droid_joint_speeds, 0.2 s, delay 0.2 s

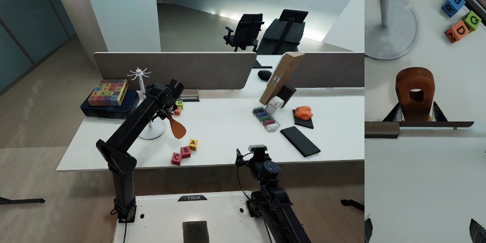R joints 6 7 8 -14 4 0, 238 -287 135, 97 4 -24, 4 -100 0, 85. L joints -35 106 124 -80 -25 -70, 391 124 272, 56 10 -83, 57 -77 29, 25. Camera -123 72 783, 66 -4 -75, -4 -100 2

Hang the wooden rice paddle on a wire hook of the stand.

[0.00, 0.00, 0.00, 0.00, 0.00, 0.00, 0.03, 0.00, -0.47, -0.37, 0.40, -0.32, 0.75, 1.00]
